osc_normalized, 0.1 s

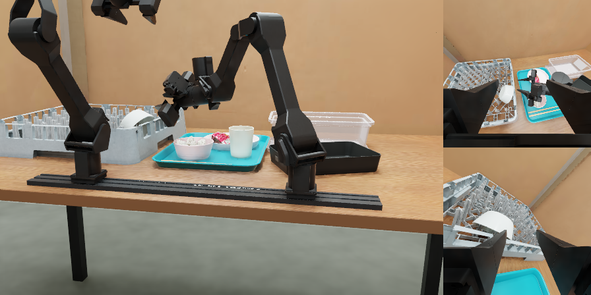R 354 187 160, 40 90 -18, 77 -22 60, 51. L 243 206 390, 82 -13 -56, -16 -99 -1, 85. Camera -877 -260 319, 95 20 -23, 21 -98 0

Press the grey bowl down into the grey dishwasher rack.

[-0.003, -0.011, 0.145, 0.000, -0.003, -0.037, -0.63, 0.000, 0.000, 0.000, 0.000, 0.000, 0.000, -1.00]
